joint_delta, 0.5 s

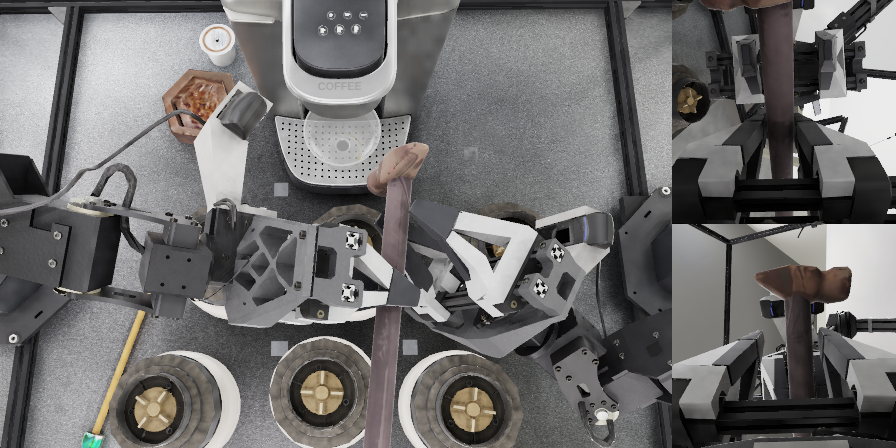R joints 32 -2 35 59 -87 52, -39 -47 374, 56 73 39, 4 45 -89, 42. L joints -14 -8 8 19 28 -109, -92 -37 368, -6 -90 -43, -8 -43 90, 19. Camera -163 -2 805, 27 2 -96, 0 -100 -2

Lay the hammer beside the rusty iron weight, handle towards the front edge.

R501502498505498495504 L501499499500493500481
